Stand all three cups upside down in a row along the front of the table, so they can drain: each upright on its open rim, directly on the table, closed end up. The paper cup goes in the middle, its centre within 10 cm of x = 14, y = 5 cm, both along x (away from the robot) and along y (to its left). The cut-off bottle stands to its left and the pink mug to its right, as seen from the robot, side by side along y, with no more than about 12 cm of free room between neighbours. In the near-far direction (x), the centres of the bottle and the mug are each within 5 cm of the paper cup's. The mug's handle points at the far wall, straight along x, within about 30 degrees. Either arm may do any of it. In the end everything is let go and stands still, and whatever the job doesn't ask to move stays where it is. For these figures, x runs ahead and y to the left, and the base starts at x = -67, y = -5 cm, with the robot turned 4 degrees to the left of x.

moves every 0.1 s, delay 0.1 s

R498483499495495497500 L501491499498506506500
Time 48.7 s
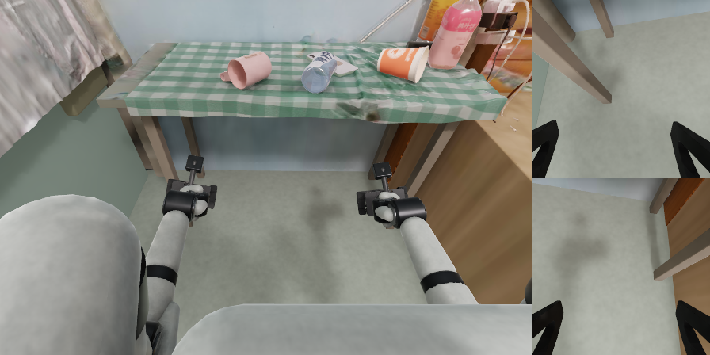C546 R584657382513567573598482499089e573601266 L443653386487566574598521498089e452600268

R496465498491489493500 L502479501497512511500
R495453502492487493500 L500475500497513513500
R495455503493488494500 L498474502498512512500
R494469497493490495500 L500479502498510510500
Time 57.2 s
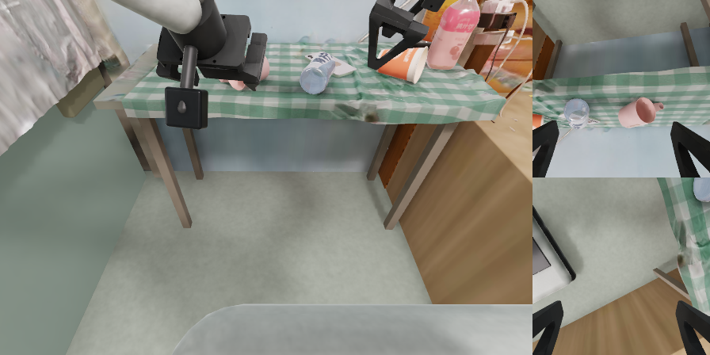C547 R543539352486596525544484589089e592490270 L486549345511583554402501519089e421502257

B518494494
B518494494
B518494494
B519494495
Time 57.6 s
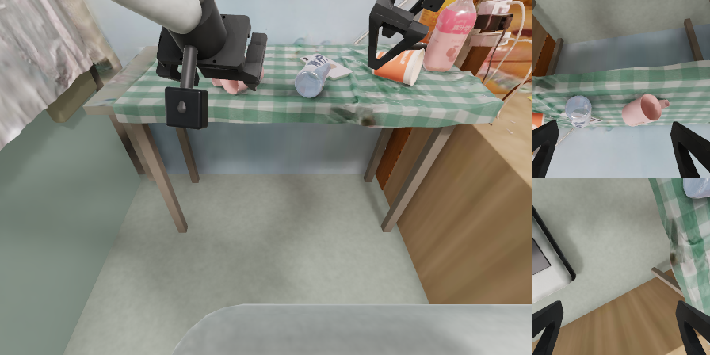C546 R541537354486596525543484589089e589487272 L483547347511583554402501519089e419499259

B519494495
B519494495
B518494494
B518494494
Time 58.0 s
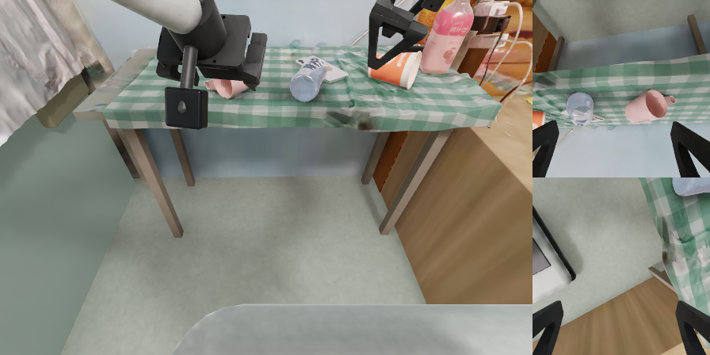C545 R542537355486596525544484588089e591487273 L485547348512583554402501519089e420500260

B518494494
B518494494
B518494495
B518494495
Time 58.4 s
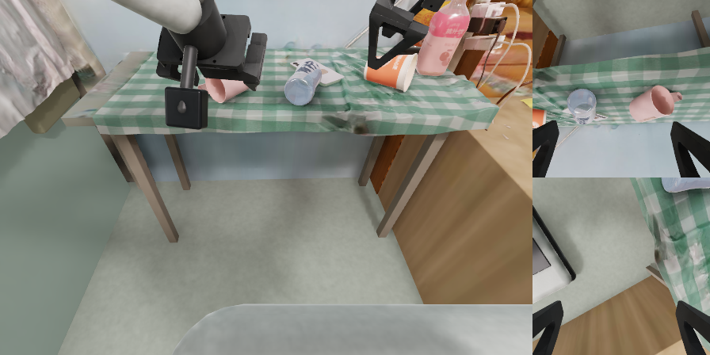C547 R543537353486596525543484589089e592487272 L485547346511583554402501518089e421499258

B518494494
B519494494
B519494494
B519494494
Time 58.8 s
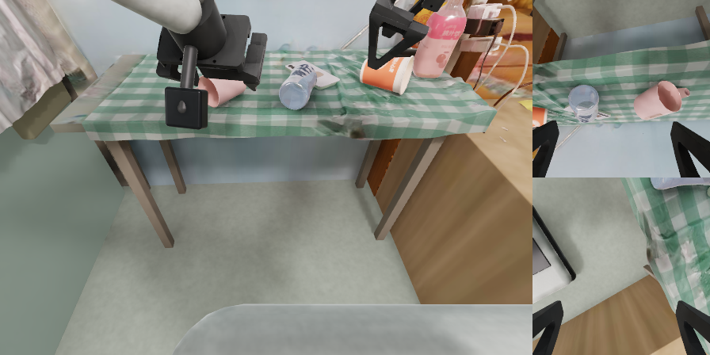C546 R544543353486596525544484588089e592493271 L486553347512583554402501519089e422506259

B518494495
B518494495
B518494495
B518494494
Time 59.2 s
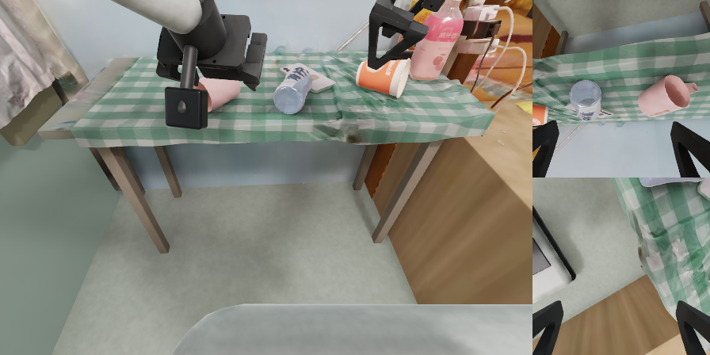C545 R542540355486596525545484588089e590490272 L485550349512583554402501520089e419502261

B518494494
B518493494
B519494494
B519494494
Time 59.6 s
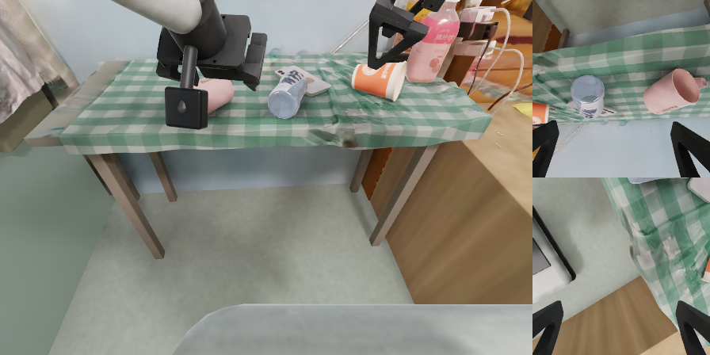C546 R538537354486596525543484589089e586487273 L480547347511583554402501519089e416500259

B519494494
B519494495
B518494495
B518494495
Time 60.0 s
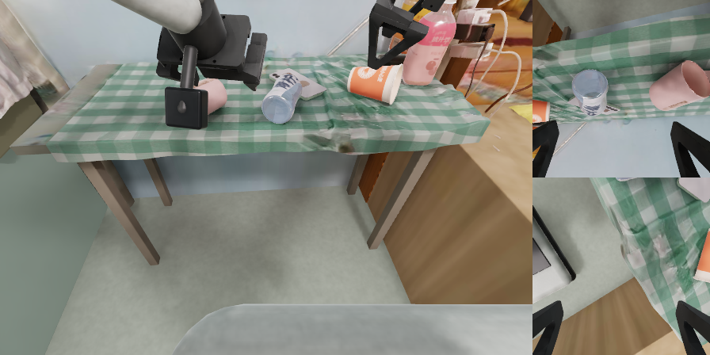C546 R545539352486596525544484589089e593489271 L487549346511583554402501519089e423502258

B518494494
B518494494
B518494494
B518494494
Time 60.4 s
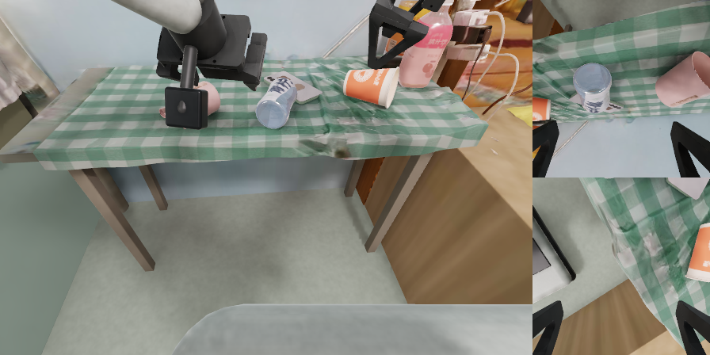C546 R541538350486596525544484588089e589488269 L483548344511583554402501519089e419501256

B518494494
B519494494
B519494495
B519494495
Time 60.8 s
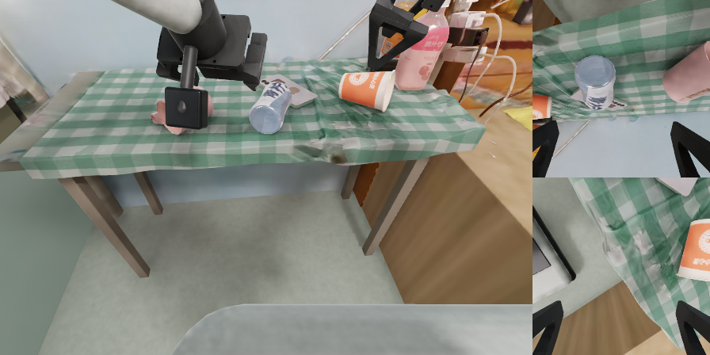C546 R542539351486596525544484588089e590490270 L484549345511583554402501519089e420502257

B519494494
B518494494
B518494494
B518494495
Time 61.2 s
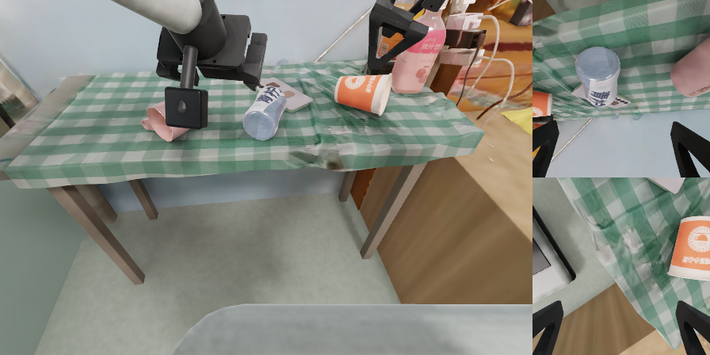C546 R542538357486596525544484588089e591488275 L485548350512583554402501519089e420501263

B518494495
B518494494
B518494494
B518494494
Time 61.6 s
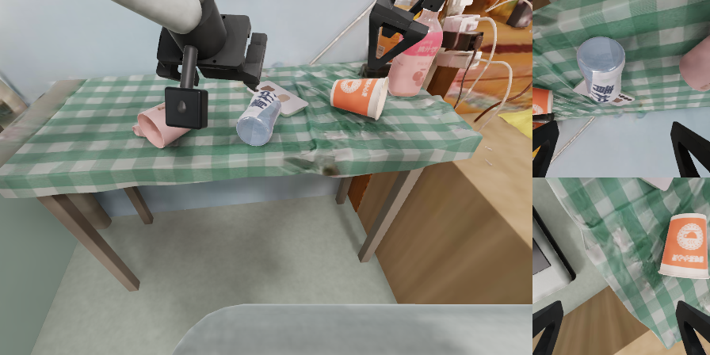C546 R542537352486596525544484588089e590488271 L484548346512583554402501519089e420500258

B519494495
B519494495
B519494494
B519494494
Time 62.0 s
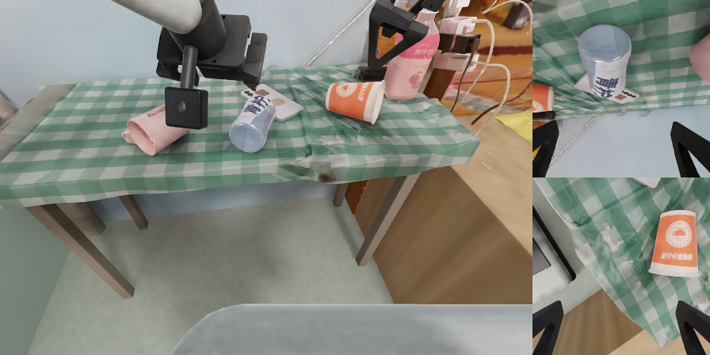C547 R543540352486596525544484589089e591490270 L485550345511583554402501519089e421503257

B518494494
B518494494
B518494495
B518494495
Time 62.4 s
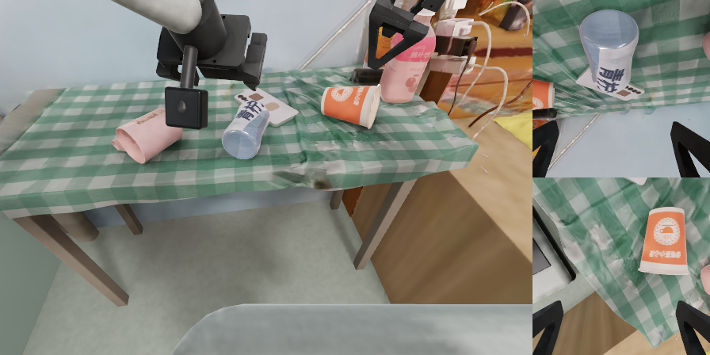C546 R545538358486596525543484589089e594488276 L487548351511583554402501519089e423501263

B518494494
B514496496
B509497498
hold
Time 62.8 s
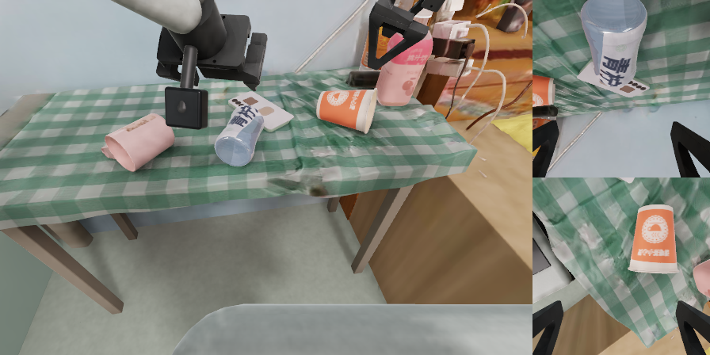C546 R542540349486596525544484588089e590491267 L485551343512583554402501520089e420503256

hold
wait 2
L501515500498500501500
L501530500496500501500
L502536499495500501500
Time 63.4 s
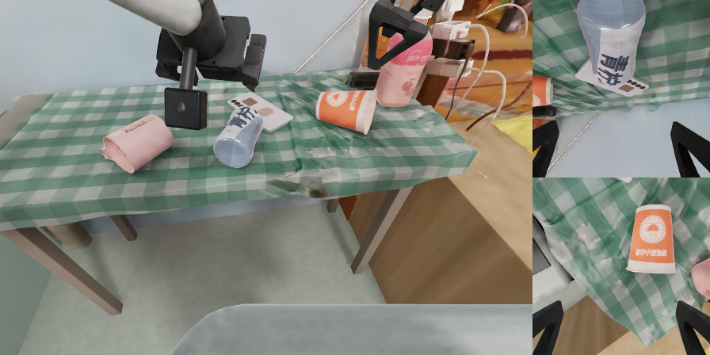C545 R545538353486596525544484588089e593489271 L486551348511584554402500520089e422502260

L504537499495500500500
L504534502496500500500
L503530502496500501500
L503526504
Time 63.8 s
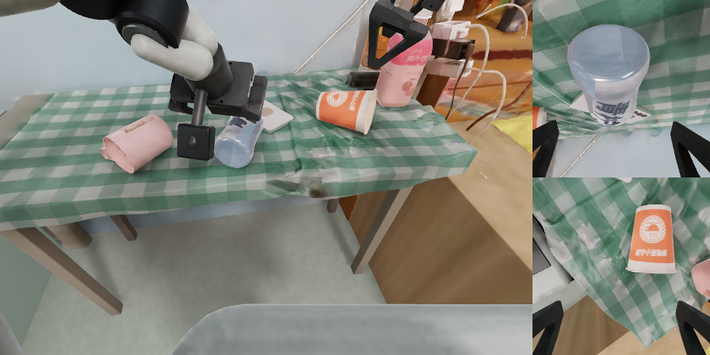C545 R545538353486596525544484588089e593489271 L487565347510587548402500520089e421506265

L502521508
L500519508
L501518506
L502513505
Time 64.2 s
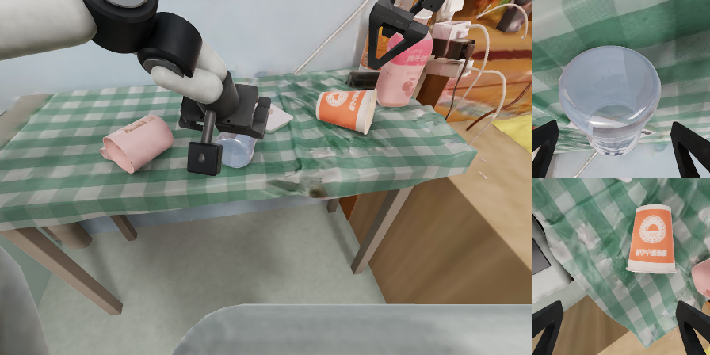C545 R545538353486596525544484588089e593489271 L488573349509588547402499520089e421510269

L501511505
L501509504
L500506503
L501506502
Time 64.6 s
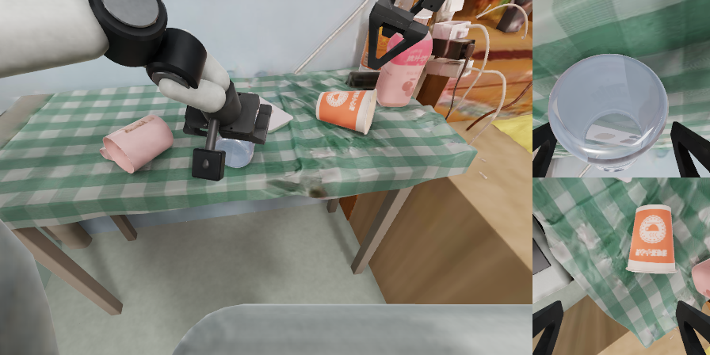C545 R545538353486596525544484588089e593489271 L488577351509588547402499521089e421512271

L501507503
L501509503
L500507504
L500504503
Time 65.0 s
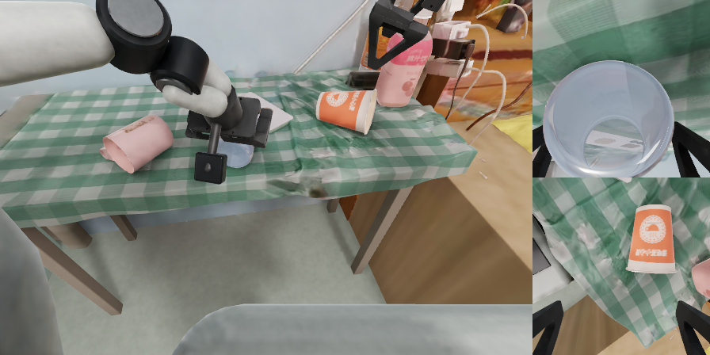C545 R545538353486596525544484588089e593489271 L489579351509588547402499521089e421513272

L500502502
hold
hold
hold
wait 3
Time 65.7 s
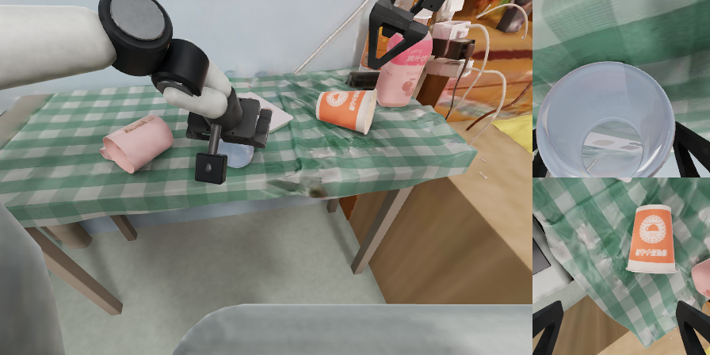C545 R545538353486596525544484588089e593489271 L488580352509588547402499520089e421514272

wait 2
L500500500500500500495
L500500500500500500495
L500500500500500500490
L500500500500500500490
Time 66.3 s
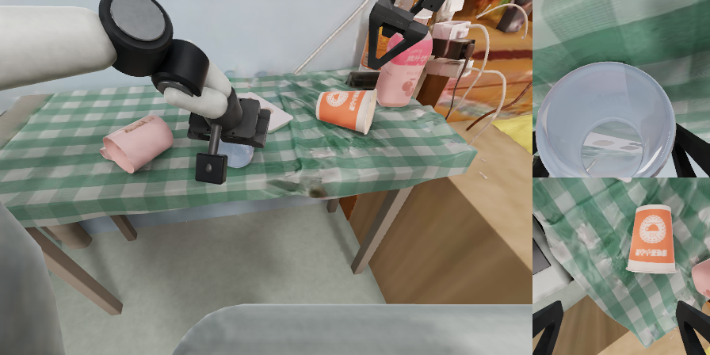C545 R545538353486596525544484588089e593489271 L488580352509588547402500520083e421514272

L500500500500500500490
L500500500500500500490
L501500500500500500490
L500500500500500500490
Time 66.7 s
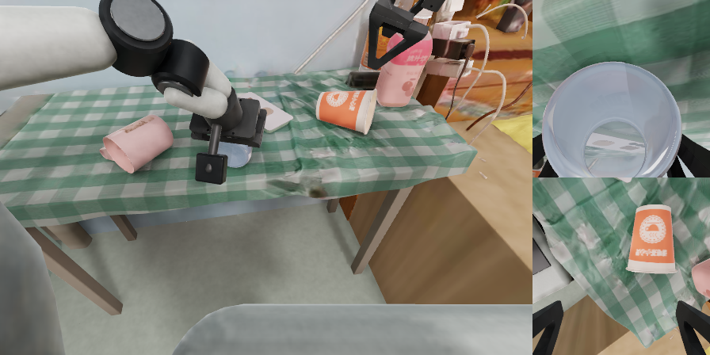C545 R545538353486596525544484588089e593489271 L489580352509588547402500520071e421514272

L500500500500500500495
L500500500500500500495
L500491499498500500495
L500481499495500500505
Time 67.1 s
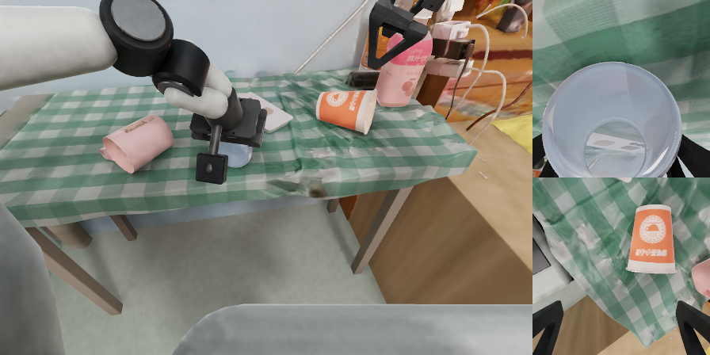C545 R545538353486596525544484588089e593489271 L489580352510588547402500520070e422514273

L499475499490500502500
L501470501487501504500
L503471500486502504500
L505471499486502503500
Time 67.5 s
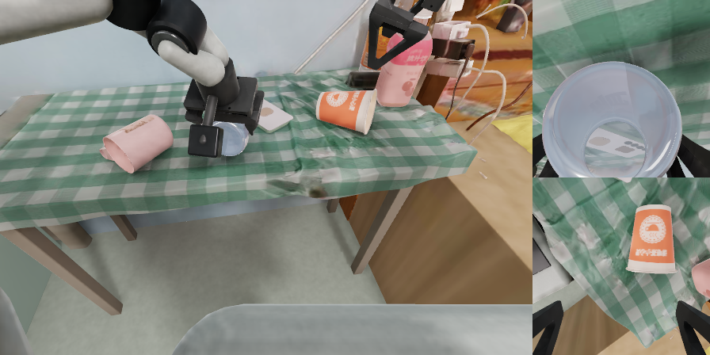C545 R545538353486596525544484588089e593489271 L487572351506595531402501518070e425511277

L504481499492501502500
L503491500
L502499497
L500501497
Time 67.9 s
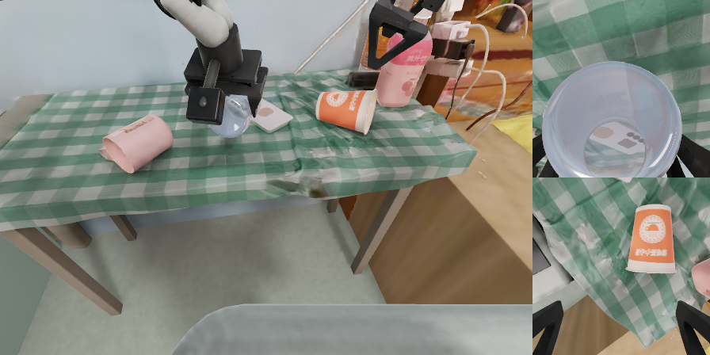C545 R545538353486596525544484588089e593489271 L488565352505597523402501518070e430507281

hold
hold
hold
hold
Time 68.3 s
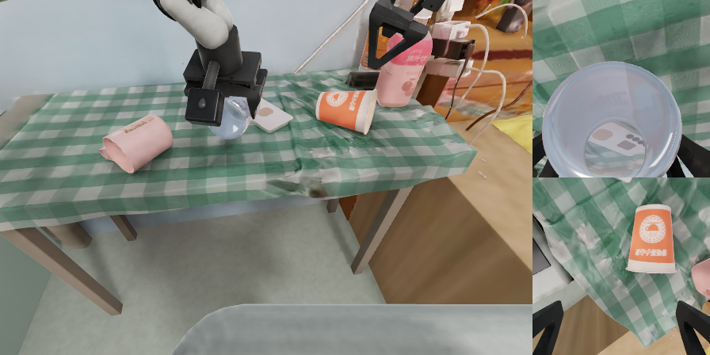C545 R545538353486596525544484588089e593489271 L488565352504597523402500518070e430507281

hold
L499495502501494496500
L498489504502487491500
L493487508502482488500
L488488511501482489500
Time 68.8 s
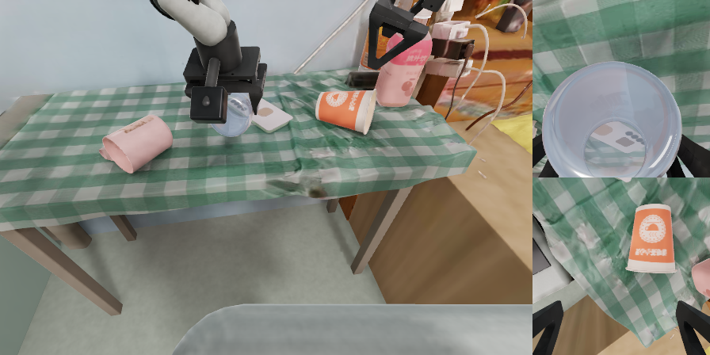C545 R545538353486596525544484588089e593489271 L488563353509597524401507509070e429507279

L486489513501482489500
L485490515501482488500
L479491518500482488500
L477492519500482488500
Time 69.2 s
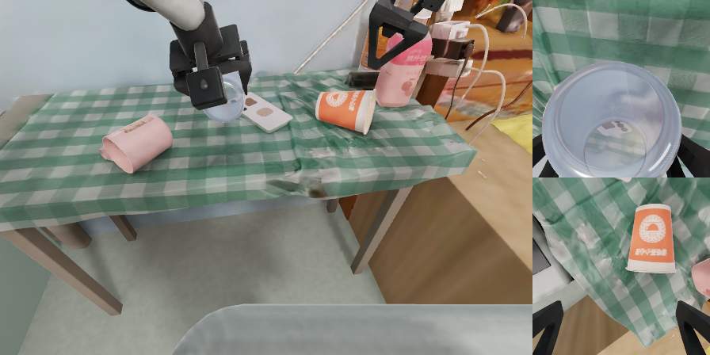C545 R545538353486596525544484588089e593489271 L484559357517595528403522486070e426506274

L472494521500482488500
L471494520499482488500
L468495520499482487500
L468495518499482487500
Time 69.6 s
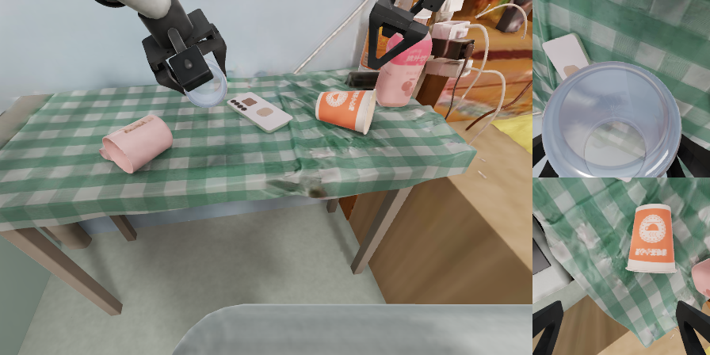C545 R545538353486596525544484588089e593489271 L475557364526592531414536465070e424507271

L464496517498482487500
L463496516498483487500
L462497514498483487500
L461498512497483487500
